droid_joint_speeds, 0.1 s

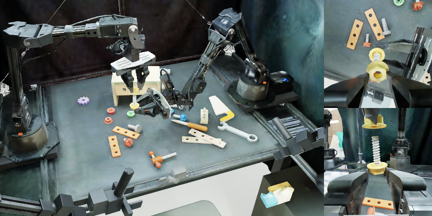R joints 8 30 32 0 -72 0, -84 87 153, -15 98 16, 99 15 0, 25. L joints -13 10 -13 1 95 -123, -93 79 239, 2 3 -100, 35 -94 -2, 24. Camera -948 278 831, 75 -26 -61, -32 -95 0

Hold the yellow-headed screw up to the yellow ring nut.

[0.00, 0.00, 0.00, 0.00, 0.00, 0.00, 0.67, -0.02, -0.01, 0.05, 0.03, -0.04, -0.02, 0.68]
